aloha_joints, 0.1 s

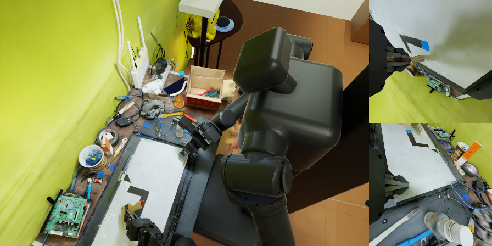R joints -2 -25 62 -114 -78 4 -62, 265 50 31, 48 31 -82, -17 -89 -43, 0. L joints 32 25 26 -107 155 16 39, 351 385 88, 77 -33 -55, 64 43 63, 12. Camera 95 436 1009, 20 -48 -85, -93 -37 0
[0.566, 0.436, 0.450, -1.862, 2.709, 0.275, 0.685, 0.11, -0.043, -0.428, 1.074, -1.990, -1.368, 0.065, -1.079, 0.00]

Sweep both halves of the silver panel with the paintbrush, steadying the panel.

[0.505, 0.460, 0.514, -1.770, 2.746, 0.228, 0.675, 0.00, -0.043, -0.429, 1.075, -1.986, -1.371, 0.068, -1.082, 0.00]
